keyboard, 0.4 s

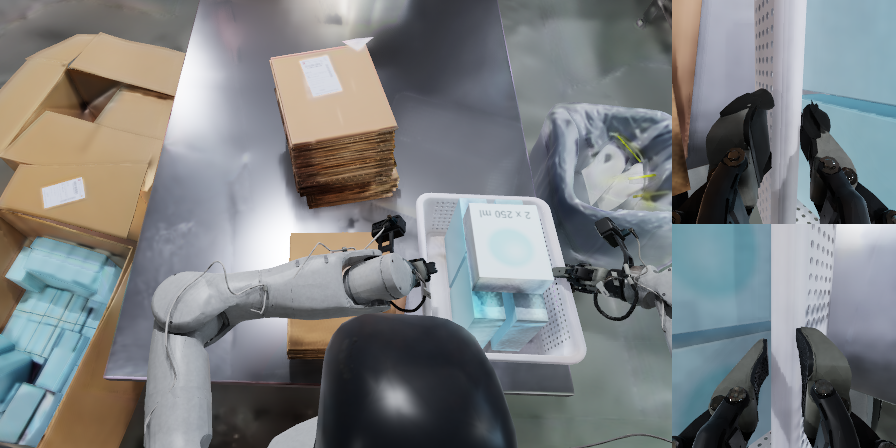R 500 945 378, -56 70 44, 75 65 -7, 18. L 212 948 386, 52 76 40, 81 -59 7, 17. Camera 1225, 2 89 46, 100 -2 0

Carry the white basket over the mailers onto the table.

R> d42 f28 s2 x18 L> d43 f29 e1 x17
